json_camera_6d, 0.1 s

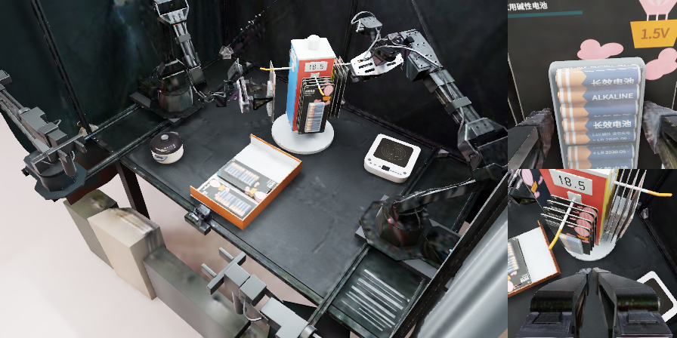R 285 -251 1073, -27 17 95, 89 -32 31, 0. L 45 -256 1300, 99 -9 13, 15 74 -65, 50. Camera 963, 0 -69 -73
{"right": {"position": [0.285, -0.251, 1.073], "rotation": [-0.359, -0.931, 0.061, 0.893, -0.324, 0.313], "gripper": 0.000}, "left": {"position": [0.045, -0.256, 1.300], "rotation": [0.038, -0.663, -0.748, 0.150, 0.744, -0.651], "gripper": 0.050}}

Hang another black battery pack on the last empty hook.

{"right": {"position": [0.285, -0.251, 1.073], "rotation": [-0.359, -0.931, 0.062, 0.893, -0.324, 0.313], "gripper": 0.000}, "left": {"position": [0.069, -0.257, 1.299], "rotation": [0.034, -0.670, -0.741, 0.148, 0.737, -0.659], "gripper": 0.037}}
